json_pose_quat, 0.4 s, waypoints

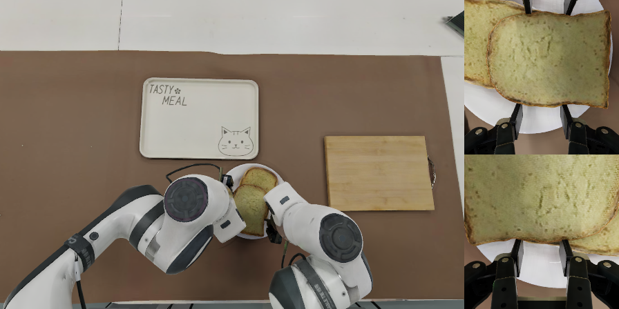R 410 -121 46, 3 15 -99, 98 -19 0, 41. L 441 2 52, -6 -19 -98, -98 18 2, 50. Camera 471 3 757, 15 -2 -99, 1 -100 2
{"right": {"position": [0.410, -0.121, 0.046], "rotation": [0.050, -0.770, -0.633, -0.058], "gripper": 0.041}, "left": {"position": [0.441, 0.002, 0.052], "rotation": [0.083, 0.637, -0.765, 0.054], "gripper": 0.050}}

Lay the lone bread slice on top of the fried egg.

{"right": {"position": [0.400, -0.173, 0.093], "gripper": 0.040}, "left": {"position": [0.451, 0.034, 0.058], "rotation": [0.154, 0.696, -0.701, 0.034]}}
